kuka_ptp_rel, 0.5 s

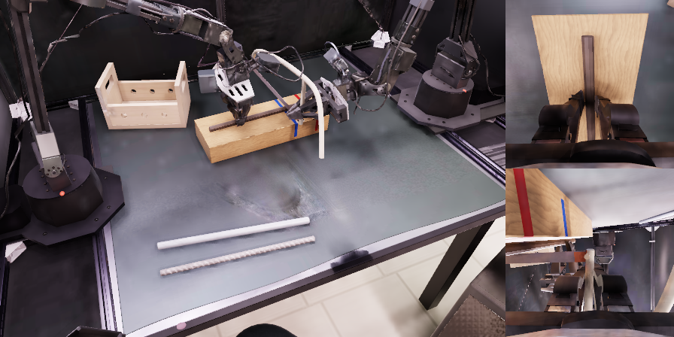R joints 2 14 59 9 -63 4, 21 -37 99, 11 98 -17, -99 12 9, 2. L joints 13 12 18 -1 50 10, 93 68 64, 0 -14 -99, 100 2 0, 12. Camera -619 305 596, 68 -26 -68, -36 -93 -1

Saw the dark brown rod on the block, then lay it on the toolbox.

R: PTP_REL {A1 29.82, A2 3.81, A3 -8.75, A4 33.26, A5 -1.08, A6 -11.72}
R: GRIP(0.0)
L: GRIP(0.0)
